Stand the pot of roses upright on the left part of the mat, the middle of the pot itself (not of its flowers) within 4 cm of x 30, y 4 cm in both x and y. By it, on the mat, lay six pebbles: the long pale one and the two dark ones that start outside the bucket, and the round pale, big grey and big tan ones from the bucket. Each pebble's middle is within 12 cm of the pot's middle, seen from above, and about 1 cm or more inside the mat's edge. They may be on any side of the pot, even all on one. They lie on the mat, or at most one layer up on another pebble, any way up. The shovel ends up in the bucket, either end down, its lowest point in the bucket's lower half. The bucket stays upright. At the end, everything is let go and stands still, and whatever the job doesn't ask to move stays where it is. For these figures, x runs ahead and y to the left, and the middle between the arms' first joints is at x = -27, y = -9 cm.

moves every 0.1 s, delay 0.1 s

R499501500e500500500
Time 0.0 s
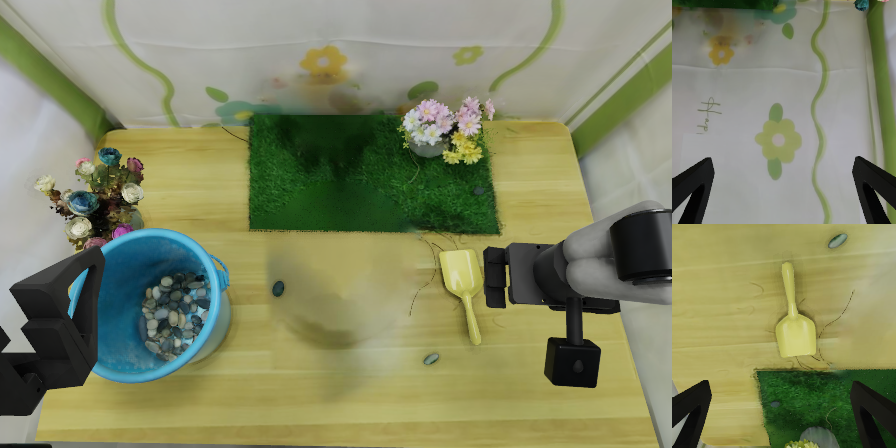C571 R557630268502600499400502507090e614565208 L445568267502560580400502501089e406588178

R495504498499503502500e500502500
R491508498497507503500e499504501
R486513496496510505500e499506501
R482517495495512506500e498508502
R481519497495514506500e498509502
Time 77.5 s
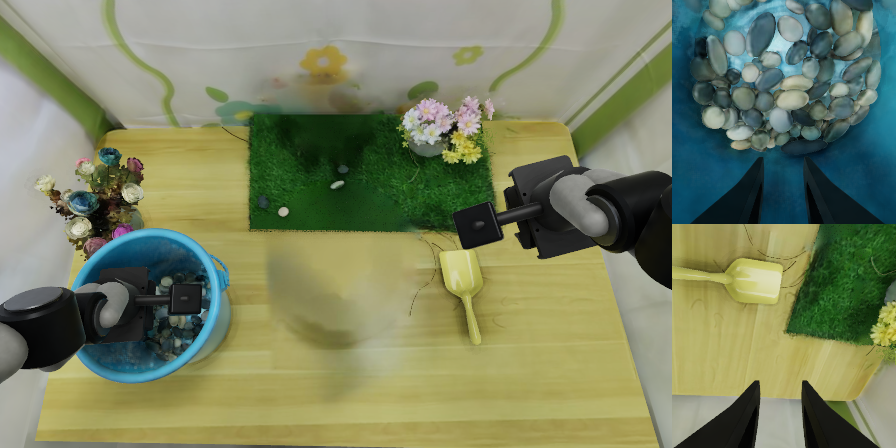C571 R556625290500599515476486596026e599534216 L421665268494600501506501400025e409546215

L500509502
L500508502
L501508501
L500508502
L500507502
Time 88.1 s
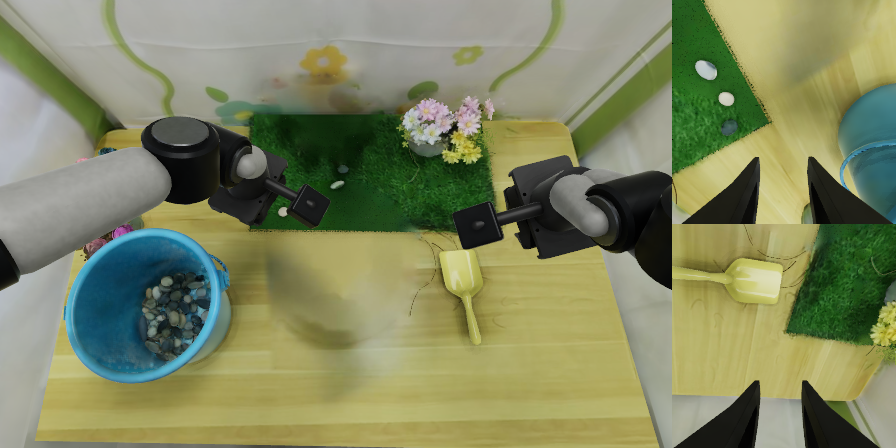C571 R556625290500599515476486596026e599534216 L465641299496599489453489412030e426545239

L471481478497511499500
L472484477497512498500
L471485476497512498500
L470486476496511499500
L469489475496511499495
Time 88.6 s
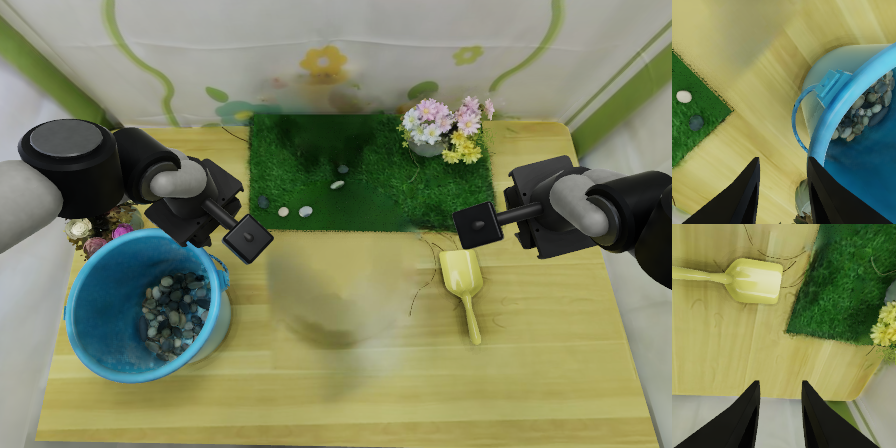C571 R556625290500599515476486596026e599534216 L452633289497599484435486425030e419538227

L470491474497512498495
L469494473497512498500
L470500474497511498500
L471505475497511498500
L471508475497511497500
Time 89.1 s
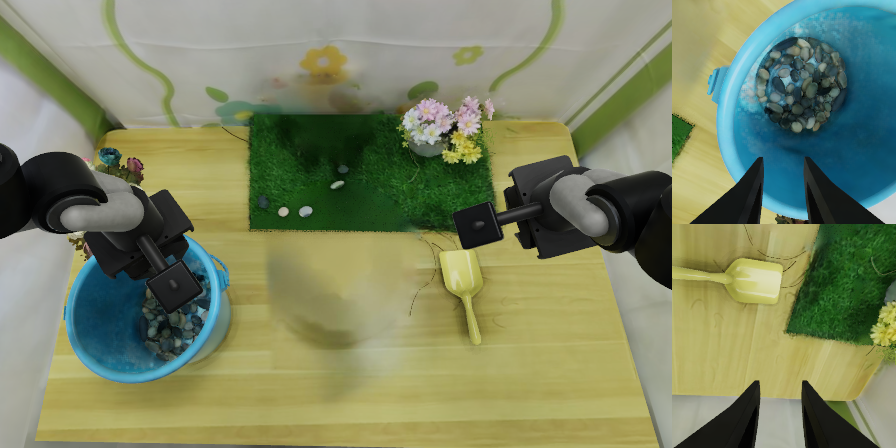C571 R556625290500599515476486596026e599534216 L439631277496598480419485443025e414536219

L474518476496511497500
L478526479496511497500
L482530480495511496500
L489533485495511496500
L493536491496512496500
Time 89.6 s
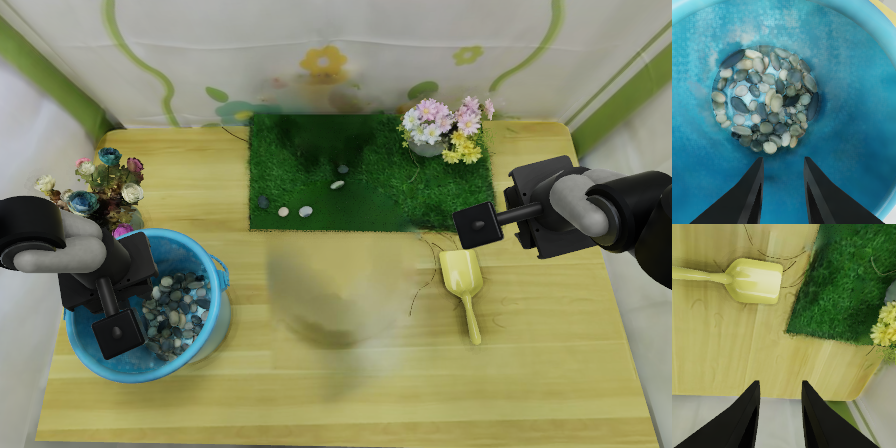C571 R556625290500599515476486596026e599534216 L427642268496597475409486460025e412540219

L498537493496512495500
L499538493497509496500
L500536495498506498500
L502531495497504498500
L503520497498502498500
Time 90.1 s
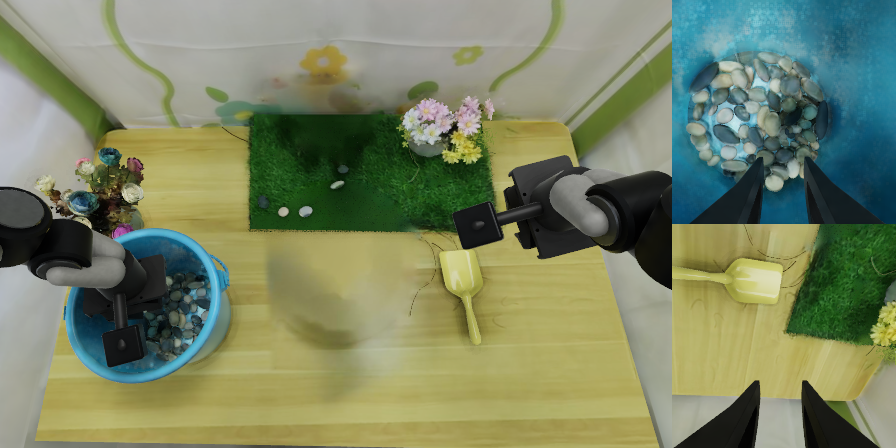C571 R556625290500599515476486596026e599534216 L426659267496596472404489475025e413550226

L502515498
L500515498
L499515498
L500513498
L500510499
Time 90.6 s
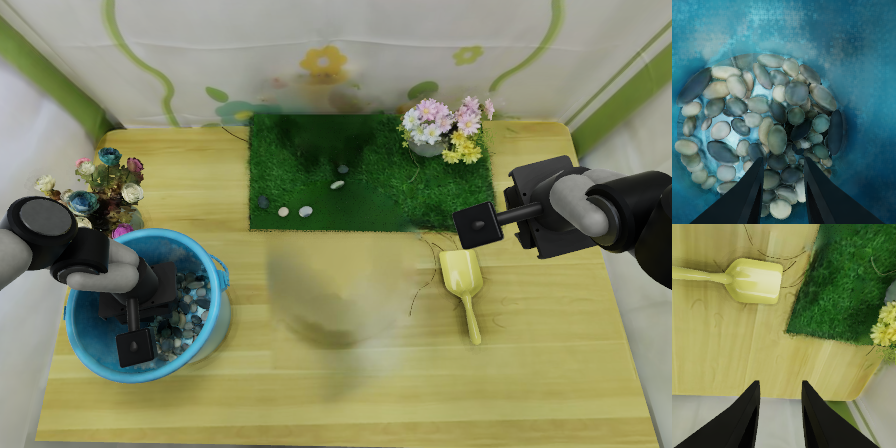C571 R556625290500599515476486596026e599534216 L427666266497596471403490476025e414555229

L500508499
L500508499
L500508499
L500508499
L500506499
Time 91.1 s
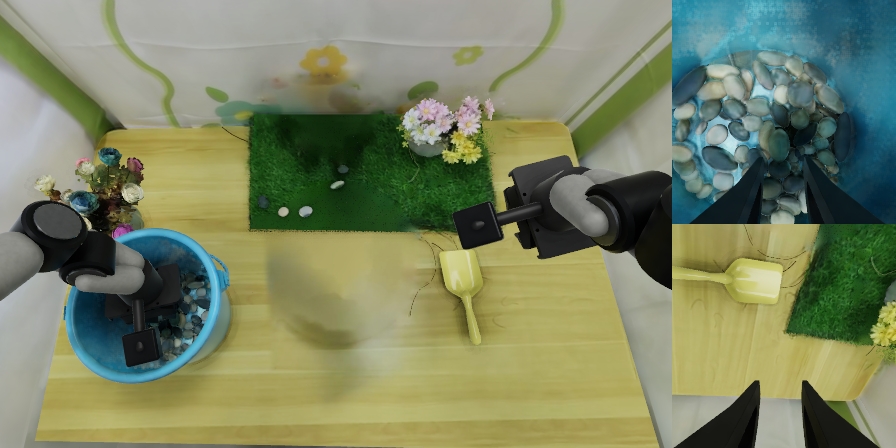C571 R556625290500599515476486596026e599534216 L427669266497596471403490476025e415558230

L500504499
hold
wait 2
L499507500
L499511500
L500513499
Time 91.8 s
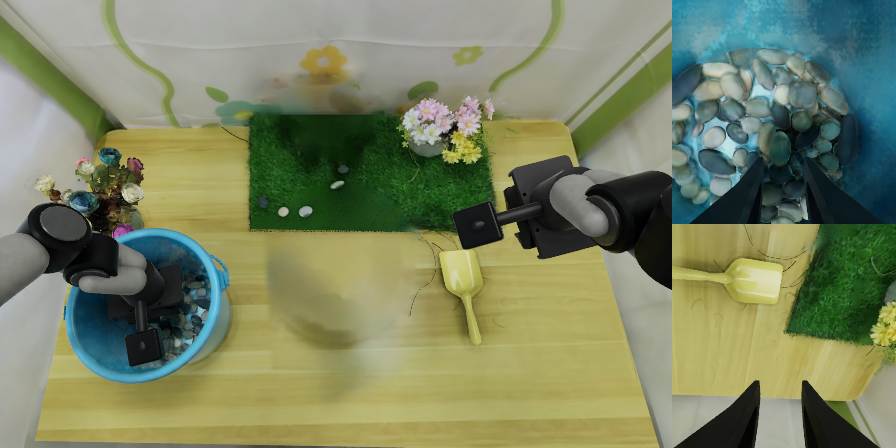C571 R556625290500599515476486596026e599534216 L426672267497596471404490476025e415560231

L502508499
L501506500
L500506500
L499507499
L500508498
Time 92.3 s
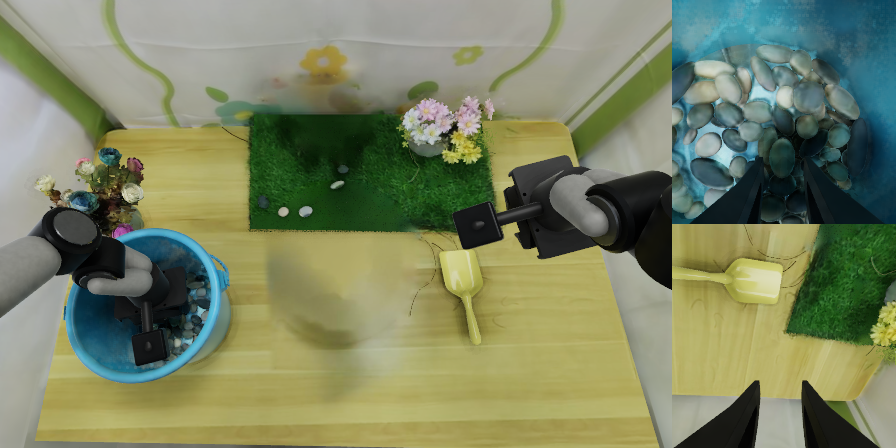C571 R556625290500599515476486596026e599534216 L427676267497596471404490476025e416562232

L500507500
L501506500
L501503500500500500495
L500501499500500500495
L499500500500500500490
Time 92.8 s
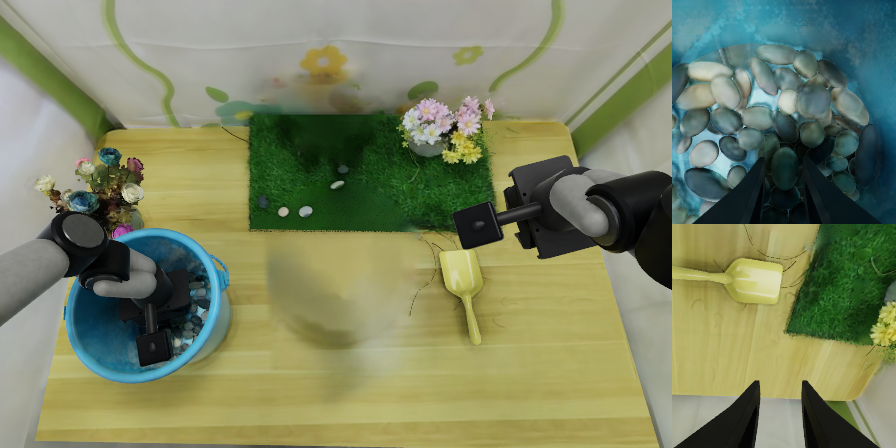C571 R556625290500599515476486596026e599534216 L427678267497596471404490476020e416564233

L499500499500500500490
L499500499500500500491
L499500499500500500492
L500500499500500500495
L500500500500500500495
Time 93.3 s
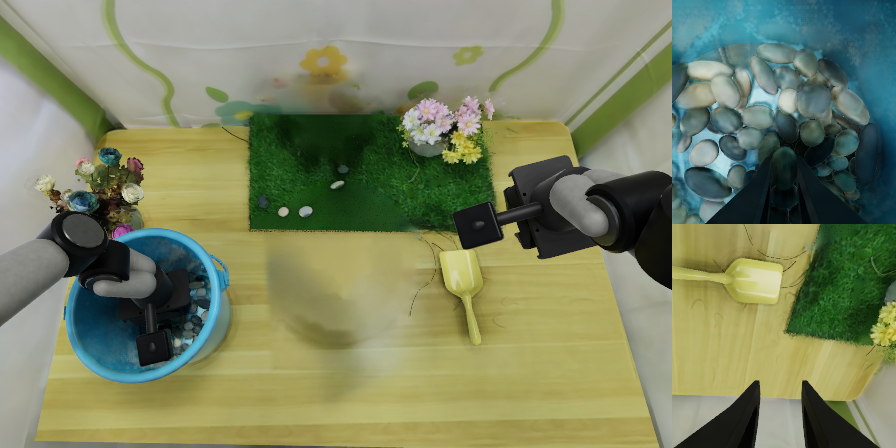C571 R556625290500599515476486596026e599534216 L427678267497596471403490476016e416564233

L500500500500500500505
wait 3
L500490500
L500479500
L499464501
L497454503
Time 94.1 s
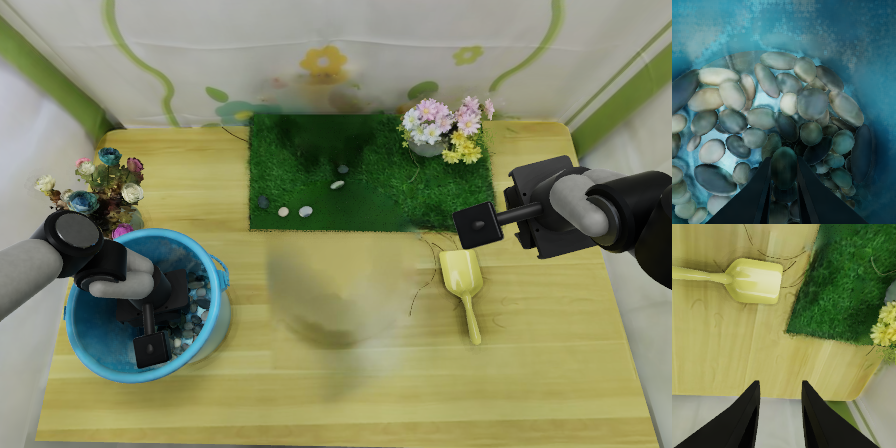C571 R556625290500599515476486596026e599534216 L427672266498596471403491476016e415559231

L497448502
L498447502
L502443505
L506440509501499501500
L519445520503498501500
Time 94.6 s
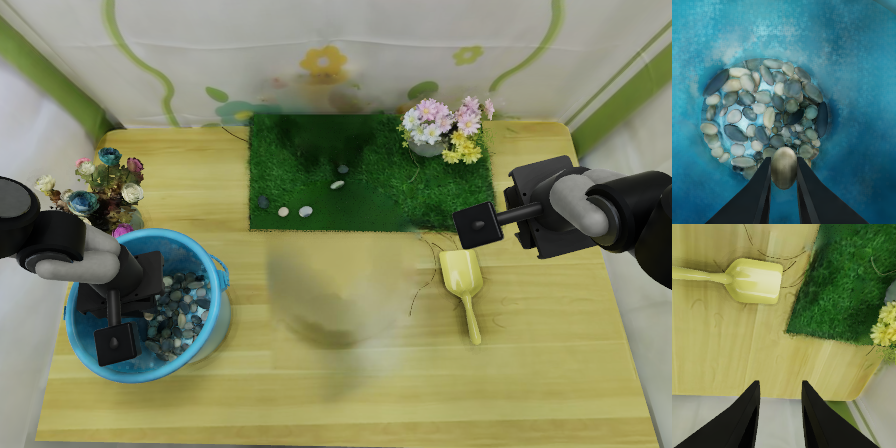C571 R556625290500599515476486596026e599534216 L429646268498596471404490474016e414545225

L528453527504498500500
L532473528503499500500
L532487526502499500500
L531495524501499500500
L520496517
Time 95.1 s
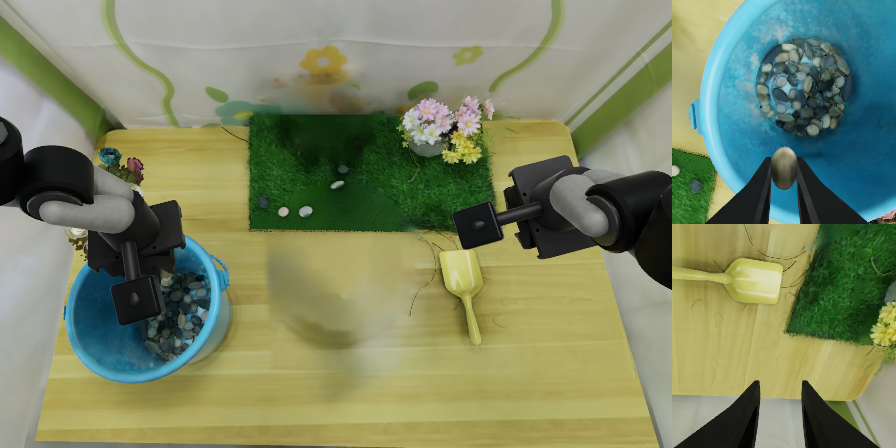C571 R556625290500599515476486596026e599534216 L443633279499597475405492470016e418539227

L520500519502499500500
L523504521
L529505525502498500500
L525505516
L522509514500499500500
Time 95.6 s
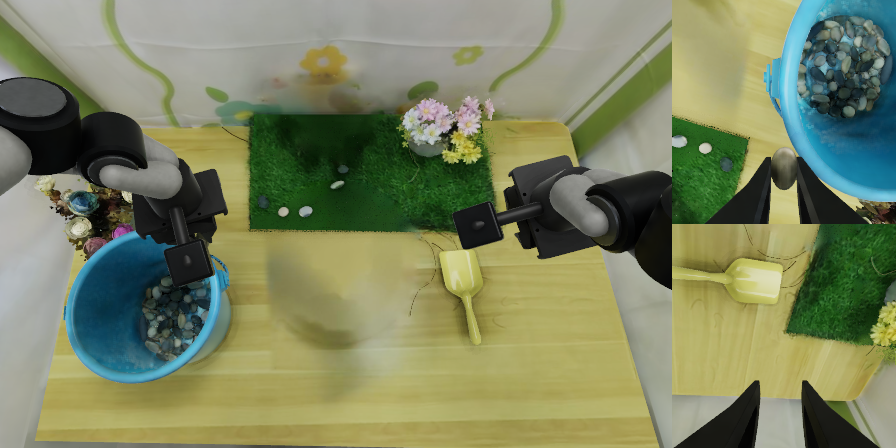C571 R556625290500599515476486596026e599534216 L454634290500598479406493468016e423542235

L522512519501498500500
L528514523
L523510514501500499500
L520512514
L520515518501498501500
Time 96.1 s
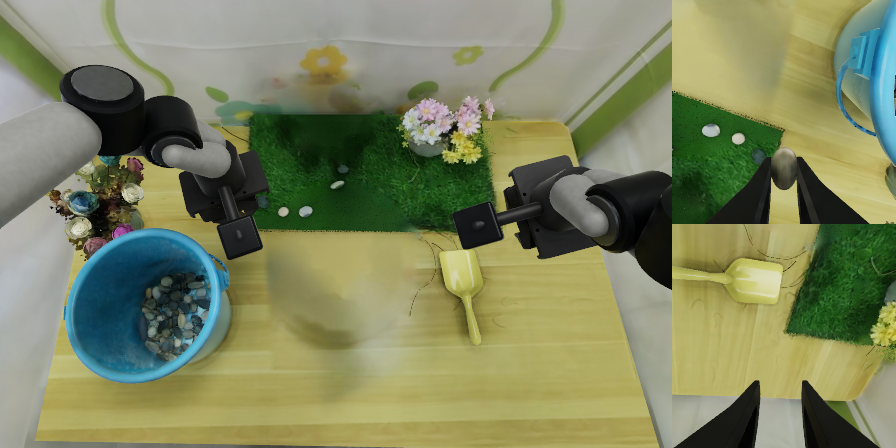C571 R556625290500599515476486596026e599534216 L463639298501598482407494464016e429548242

L528519521501498500500
L523514512
L519515513501500500500
L518519517501498501500
L524523519501498500500
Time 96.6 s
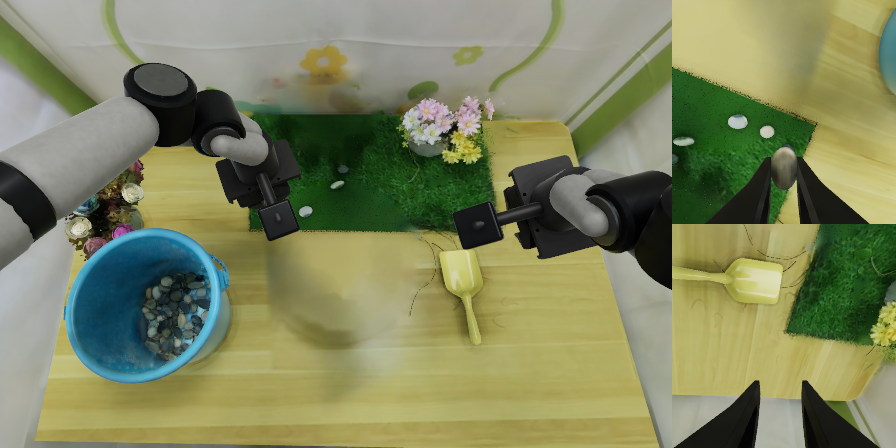C571 R556625290500599515476486596026e599534216 L473647308501599485408495460016e437555249

L523518510
L521519510501500499500
L519522515502498500500
L521527516
L521521508500500499500
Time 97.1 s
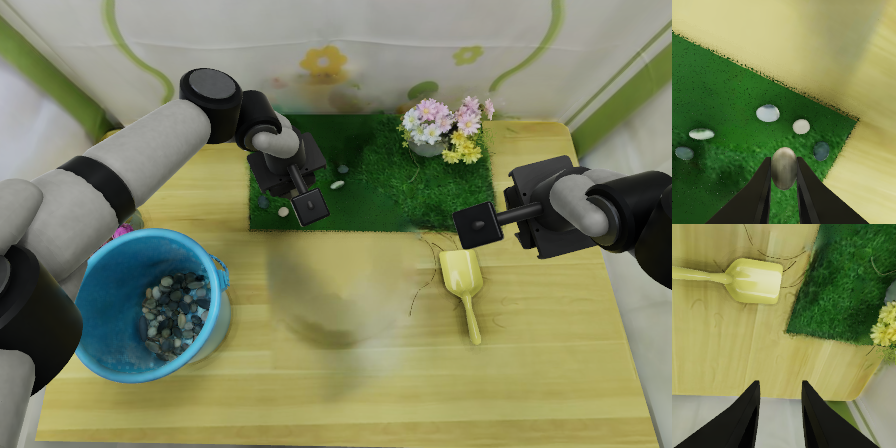C571 R556625290500599515476486596026e599534216 L482657316501599488410496458016e447564254

L520523506500500498500
L516527508501499499500
L515530506
L518526502500500498500
L515514500e513512502
